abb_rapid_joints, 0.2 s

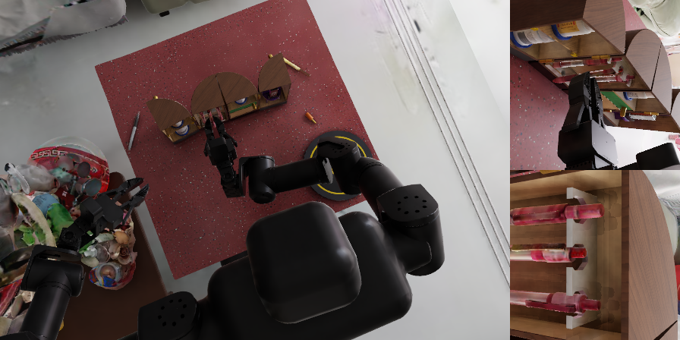R joints -39 -7 94 -72 -62 -18 -72, 484 45 106, 92 -7 -39, -7 -100 0, 10. L joints -50 90 -92 -100 54 -26 -36, 358 293 223, 36 -81 -47, -92 -40 0, 17. Camera 138 42 1349, 12 -5 -99, -38 -92 0
T_ROB_R: MoveAbsJ [-39.3,-7.3,94.2,-72.1,-62.2,-17.9,-72.2], vmax, fine, tool0;
T_ROB_R: g_MoveTo 9.6;
T_ROB_L: MoveAbsJ [-49.6,90.5,-92.1,-100.4,54.0,-25.7,-36.3], vmax, fine, tool0;
T_ROB_L: g_MoveTo 17.2;

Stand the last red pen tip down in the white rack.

T_ROB_R: MoveAbsJ [-39.2,-8.6,91.9,-75.4,-61.6,-15.3,-73.3], vmax, fine, tool0;
T_ROB_R: g_MoveTo 7.0;
T_ROB_L: g_MoveTo 16.8;
